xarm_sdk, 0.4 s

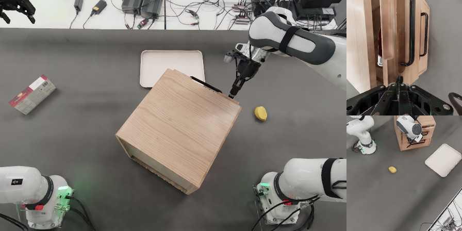R 340 245 288, -53 35 -77, 64 -43 -64, 0. Camera -44 515 1044, 39 -4 -92, -4 -100 2
arm.set_servo_cartesian([340.4, 244.9, 287.6, -140.5, 0.3, 56.1])
arm.set_gripper_position(0)

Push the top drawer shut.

arm.set_servo_cartesian([325.8, 254.6, 287.7, -140.1, 0.2, 55.8])
